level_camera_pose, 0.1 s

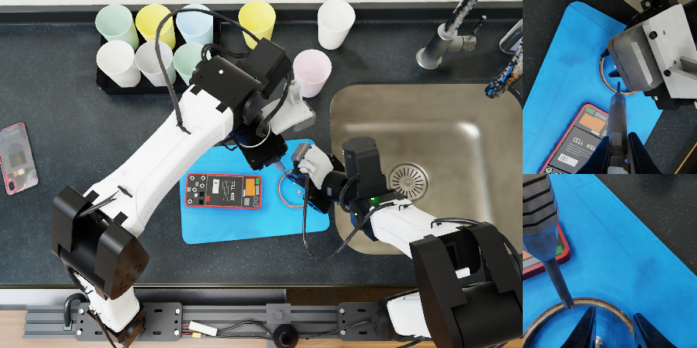R 60 856 228, -69 63 36, 47 0 88, 25. L 8 727 233, 30 95 -11, 44 -24 -87, 13. Camera 887, -1 96 26, 100 1 0
R515714307431563536547500588025 L502682308530595489544476413013

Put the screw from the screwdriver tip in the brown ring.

R515714307431563535546501589026 L494681307523597496526490404000
